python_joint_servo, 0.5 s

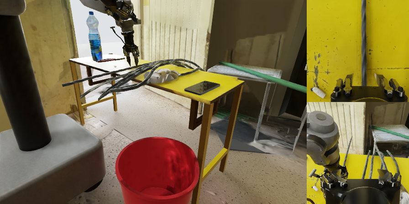R joints -84 37 17 138 61 -30 41, 420 -196 247, 82 14 -55, 15 -99 -2, 88. L joints -3 -90 64 -56 -140 21 -66, 534 -81 19, 18 1 -98, 6 -100 0, 51. Camera -146 -869 239, 67 62 -40, 68 -73 1
right.servo_j([-1.466, 0.648, 0.298, 2.413, 1.059, -0.516, 0.716])
right.gripper.move(0.088)
left.servo_j([-0.053, -1.573, 1.119, -0.976, -2.450, 0.370, -1.145])
left.gripper.move(0.051)

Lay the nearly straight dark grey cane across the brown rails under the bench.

left.servo_j([-0.051, -1.574, 1.117, -0.969, -2.451, 0.382, -1.143])
left.gripper.move(0.009)
